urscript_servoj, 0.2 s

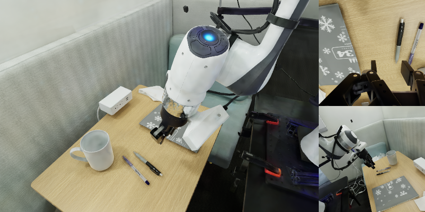R joints -3 14 15 -146 -71 165 99, 436 133 148, 23 -11 -97, 36 93 -2, 43. Camera 308 478 604, 29 -68 -67, -92 -39 0
servoj([-0.0472, 0.2433, 0.2586, -2.5492, -1.2340, 2.8876, 1.7316])
rq_move(129)

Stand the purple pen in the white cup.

servoj([0.0468, 0.3845, 0.2235, -2.4174, -1.4051, 2.8367, 1.9781])
rq_move(127)
